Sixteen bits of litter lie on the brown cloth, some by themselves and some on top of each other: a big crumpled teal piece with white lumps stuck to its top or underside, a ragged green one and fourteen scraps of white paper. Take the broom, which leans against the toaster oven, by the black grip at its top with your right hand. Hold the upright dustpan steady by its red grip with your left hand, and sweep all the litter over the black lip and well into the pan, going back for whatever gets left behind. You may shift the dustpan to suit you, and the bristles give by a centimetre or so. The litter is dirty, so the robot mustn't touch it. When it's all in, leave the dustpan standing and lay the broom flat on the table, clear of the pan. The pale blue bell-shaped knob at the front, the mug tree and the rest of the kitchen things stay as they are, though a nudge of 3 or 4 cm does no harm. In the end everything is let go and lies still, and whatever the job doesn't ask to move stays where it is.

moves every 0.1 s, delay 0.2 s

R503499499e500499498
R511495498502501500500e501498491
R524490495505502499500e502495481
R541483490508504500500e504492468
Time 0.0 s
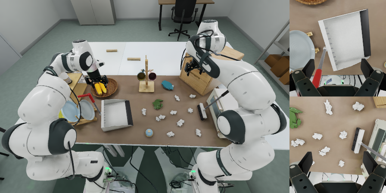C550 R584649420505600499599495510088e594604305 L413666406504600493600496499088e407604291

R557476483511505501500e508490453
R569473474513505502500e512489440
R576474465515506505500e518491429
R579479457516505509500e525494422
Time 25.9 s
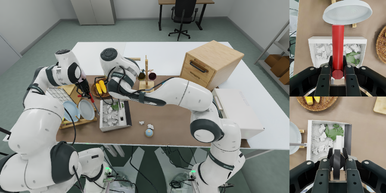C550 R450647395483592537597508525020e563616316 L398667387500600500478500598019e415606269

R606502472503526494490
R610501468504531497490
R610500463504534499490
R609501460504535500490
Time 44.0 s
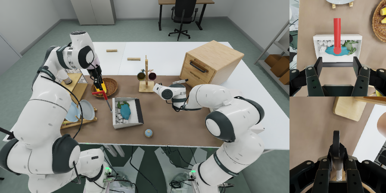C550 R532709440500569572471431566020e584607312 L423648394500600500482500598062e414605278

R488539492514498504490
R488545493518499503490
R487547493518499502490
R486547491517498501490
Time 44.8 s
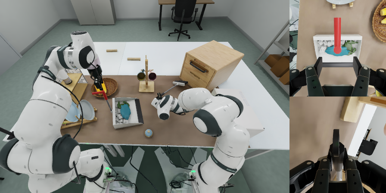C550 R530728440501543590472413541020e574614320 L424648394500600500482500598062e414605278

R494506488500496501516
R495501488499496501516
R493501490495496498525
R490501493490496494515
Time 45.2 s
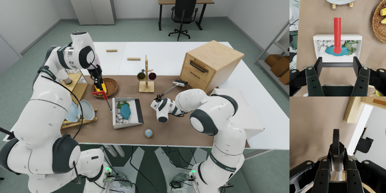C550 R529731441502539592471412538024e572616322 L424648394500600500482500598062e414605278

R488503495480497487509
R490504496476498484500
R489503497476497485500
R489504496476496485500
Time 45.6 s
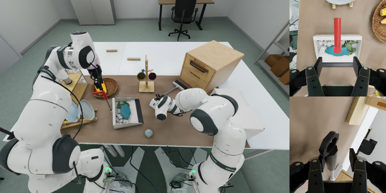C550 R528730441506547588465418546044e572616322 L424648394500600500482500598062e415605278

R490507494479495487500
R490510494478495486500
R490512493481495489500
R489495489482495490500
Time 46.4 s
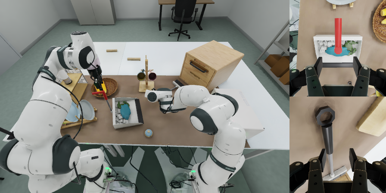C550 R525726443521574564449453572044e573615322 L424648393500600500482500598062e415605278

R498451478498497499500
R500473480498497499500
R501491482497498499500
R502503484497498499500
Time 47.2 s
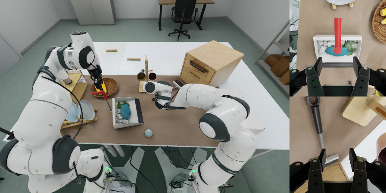C550 R523705440522575562447456572044e577610314 L424648393500600500482500598062e415605278

R500501491
R501499495
R500498498
hold
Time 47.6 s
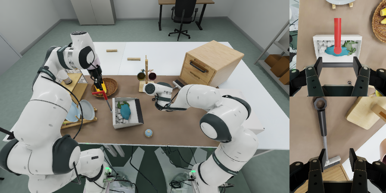C550 R523707437522576561445458572044e578609313 L424648394500600500482500598062e415605278

hold
R499501502
R499501502
R499501502
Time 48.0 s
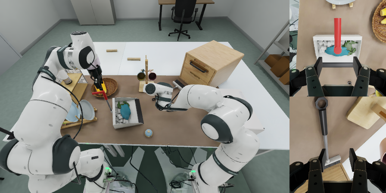C550 R523706437521576561445457572044e578609313 L424648394500600500482500598062e415605278

R498501502
R498501502
R498501502
R498501502
R498501502
R498501502
R498501502
R499501502
R499501502
R499501502
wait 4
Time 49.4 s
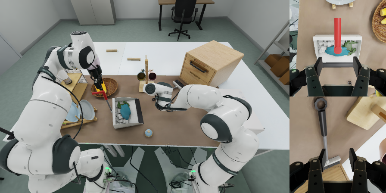C550 R523707437521576561445457572044e578609313 L424648394500600500482500598062e415605278

done
